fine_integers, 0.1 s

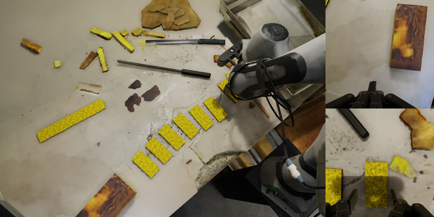R 358 -395 52, 0 4 -100, 4 -100 -4, 61. L 368 413 192, 6 -16 -99, -95 -30 0, 1. Camera 233 58 943, 24 -19 -95, -61 -79 0
35773,-39498,5210,-30984,-654,-91,6051,36764,41285,19234,24499,-17926,2170,68

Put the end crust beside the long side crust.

35770,-39673,2167,-31401,-826,67,6024,36783,41274,19260,24510,-17895,2180,45
